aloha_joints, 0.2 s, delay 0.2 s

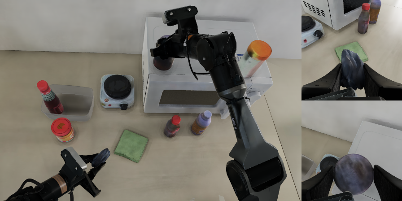R joints 17 101 -116 2 62 -1, 460 -132 383, 68 25 -69, 34 -94 -1, 62. L joints -51 69 -8 0 -26 -1, 189 77 140, 56 -66 -50, -76 -65 0, 28. Camera 0 -4 881, 48 -11 -87, -5 -99 10
[-0.886, 1.201, -0.145, 0.003, -0.458, -0.010, 0.28, 0.294, 1.770, -2.030, 0.038, 1.076, -0.016, 0.62]

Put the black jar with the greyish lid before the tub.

[-0.886, 1.201, -0.145, 0.003, -0.458, -0.010, 0.00, 0.301, 1.750, -2.022, 0.046, 1.089, -0.026, 0.22]
